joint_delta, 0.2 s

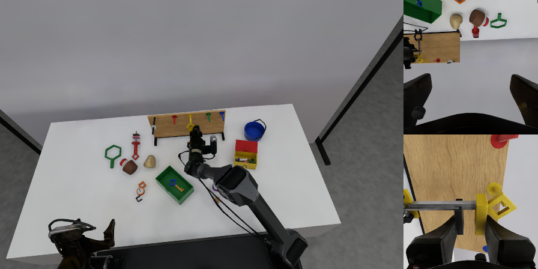R joints 36 143 -88 64 -53 51, 532 -40 150, 97 -9 -22, 22 0 98, 35. L joints -4 -2 -27 -1 63 4, 110 295 303, 86 -8 -50, 9 100 1, 99. Camera -89 -33 1042, 56 -3 -83, -8 -100 -2

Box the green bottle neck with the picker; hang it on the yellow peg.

R496500491495491499497
